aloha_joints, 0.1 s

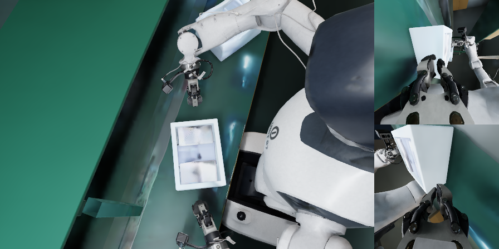R joints -13 -44 -8 -69 41 -17 73, 364 -152 110, -35 70 -62, 25 -57 -79, 1. L joints 127 -26 -74 -110 -24 -31 -9, 236 213 107, 60 -74 -31, 12 -30 95, 2. Camera 285 204 1091, 8 -26 -96, -95 -30 0
[2.221, -0.449, -1.284, -1.914, -0.417, -0.544, -0.166, 0.02, -0.225, -0.767, -0.139, -1.210, 0.712, -0.303, 1.279, 0.01]

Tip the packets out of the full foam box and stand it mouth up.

[2.248, -0.451, -1.294, -1.950, -0.503, -0.468, -0.177, 0.00, -0.276, -0.737, -0.123, -1.230, 0.721, -0.371, 1.186, 0.00]
